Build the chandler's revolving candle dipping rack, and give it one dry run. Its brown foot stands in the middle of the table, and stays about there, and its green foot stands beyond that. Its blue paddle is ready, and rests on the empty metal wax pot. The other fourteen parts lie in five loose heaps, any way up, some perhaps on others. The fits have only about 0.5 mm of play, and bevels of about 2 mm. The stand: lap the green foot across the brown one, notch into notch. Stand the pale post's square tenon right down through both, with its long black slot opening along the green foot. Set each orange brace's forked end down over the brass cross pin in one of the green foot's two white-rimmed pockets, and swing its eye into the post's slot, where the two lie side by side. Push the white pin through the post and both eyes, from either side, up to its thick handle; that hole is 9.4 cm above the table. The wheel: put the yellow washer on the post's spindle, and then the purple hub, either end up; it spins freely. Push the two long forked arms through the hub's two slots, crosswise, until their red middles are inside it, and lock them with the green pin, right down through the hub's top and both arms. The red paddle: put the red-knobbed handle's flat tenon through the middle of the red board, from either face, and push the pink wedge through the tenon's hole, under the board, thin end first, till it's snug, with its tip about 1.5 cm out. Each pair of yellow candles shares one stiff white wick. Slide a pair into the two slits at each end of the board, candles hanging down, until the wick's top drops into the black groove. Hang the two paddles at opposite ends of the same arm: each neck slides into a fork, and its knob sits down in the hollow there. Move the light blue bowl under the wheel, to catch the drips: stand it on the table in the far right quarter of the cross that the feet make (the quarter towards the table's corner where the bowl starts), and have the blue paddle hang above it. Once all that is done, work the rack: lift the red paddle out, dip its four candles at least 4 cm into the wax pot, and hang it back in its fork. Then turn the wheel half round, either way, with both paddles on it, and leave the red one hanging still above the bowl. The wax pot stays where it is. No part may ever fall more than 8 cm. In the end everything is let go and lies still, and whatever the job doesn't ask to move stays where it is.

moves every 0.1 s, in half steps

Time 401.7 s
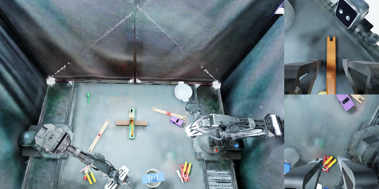C565 R569750309486599500407487464021 L482809251536589472567496574039

hold
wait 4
L498500498500502500461
L500498500500500500461
L500500500500500500476
L498500500500500500486
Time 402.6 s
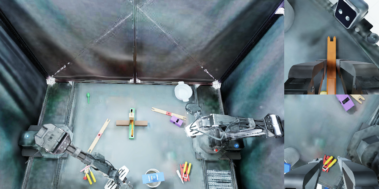C565 R569750309486599500407487464021 L482809251536589471567496574015

L498500500500500500486
L500500500500500500486
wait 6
L500486500
L502472502
L500450502496496502490
L502428502492492499490
L507422507484482500490
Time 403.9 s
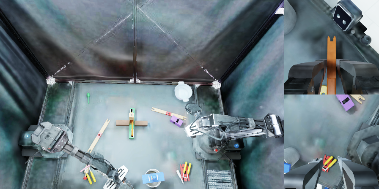C565 R569750309486599500407487464021 L481803250535589470566499575015

L507430513480472502490
L508440521475466505490
L504448523473464507490
L498468518481476506490
L497484512492488503490
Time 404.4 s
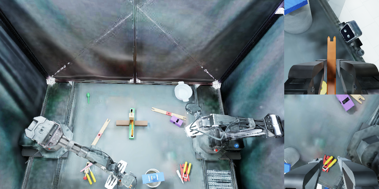C565 R569750309486599500407487464021 L482793253539585465549514586015

L497490508496496502490
L493494507
L497492508
L497494508
L499496506
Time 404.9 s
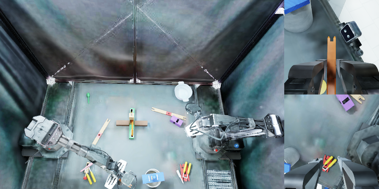C565 R569750309486599500407487464021 L482793253538585464547515587015

L498498504
hold
hold
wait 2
L501490508492486503490
L498480516481474508490
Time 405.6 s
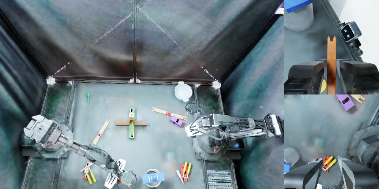C565 R569750309486599500407487464021 L481792254539585464546517587015

L501476526475464511490
L498476532474462513490
L498478534474460515490
L494484532472462515490
L494486534472462515490
